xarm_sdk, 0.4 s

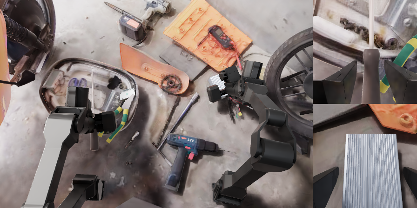R 419 -262 25, 50 22 -84, 38 -93 -1, 86. L 216 233 125, 26 4 -97, 17 -99 0, 36. Camera 32 1 853, 34 1 -94, 2 -100 -1
right.set_servo_cartesian([419.0, -261.8, 25.2, -179.1, -33.2, 21.6])
right.set_gripper_position(850)
left.set_servo_cartesian([215.9, 233.0, 124.6, 179.9, -15.1, 9.9])
left.set_gripper_position(355)

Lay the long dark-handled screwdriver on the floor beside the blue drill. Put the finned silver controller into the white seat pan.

right.set_servo_cartesian([418.9, -261.8, 19.9, -179.2, -33.2, 21.9])
left.set_servo_cartesian([215.8, 233.1, 117.6, 180.0, -15.1, 9.5])
left.set_gripper_position(365)
